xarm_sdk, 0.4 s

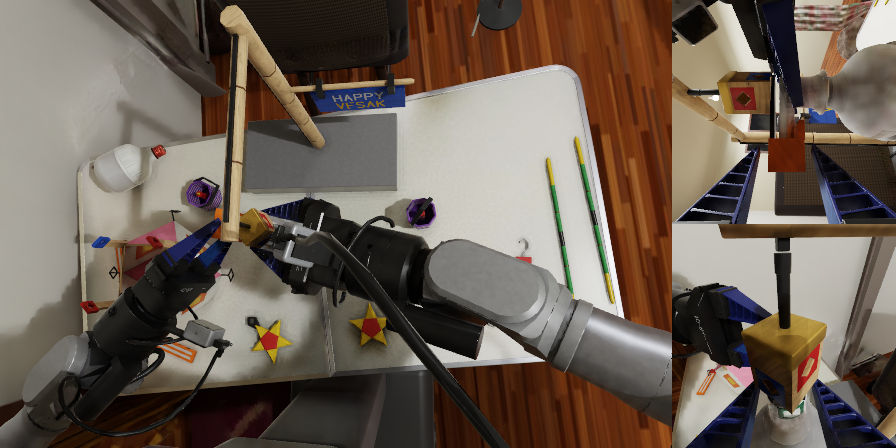R 339 10 368, 25 95 -22, 97 -25 0, 51. L 343 61 374, 68 -74 0, -3 -3 -100, 53. Camera 284 -201 903, 11 19 -98, 0 -98 -19
right.set_servo_cartesian([339.3, 10.1, 368.0, -179.1, -77.5, 74.5])
right.set_gripper_position(422)
left.set_servo_cartesian([342.9, 61.0, 373.7, -89.8, -2.2, -137.4])
left.set_gripper_position(436)

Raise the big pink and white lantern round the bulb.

right.set_servo_cartesian([335.9, -1.4, 370.2, -178.6, -77.5, 74.0])
right.set_gripper_position(426)
left.set_servo_cartesian([337.2, 68.6, 373.5, -89.9, -2.4, -137.3])
left.set_gripper_position(443)
